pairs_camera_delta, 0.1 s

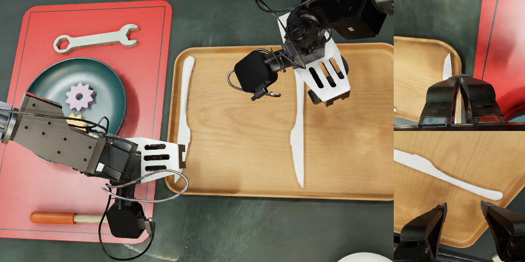R 186 -79 855, 18 34 92, -37 -85 38, 59. L -50 45 884, 40 12 91, -92 6 40, 5. Camera 841, -19 -32 -93

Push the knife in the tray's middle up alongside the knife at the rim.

R: position x=+4 y=+2 z=+1 rotation rx=+3.7 ry=+4.5 rz=+15.6 grip=+1 | L: position x=+0 y=+0 z=+0 rotation rx=-0.1 ry=+0.0 rz=+0.1 grip=-5
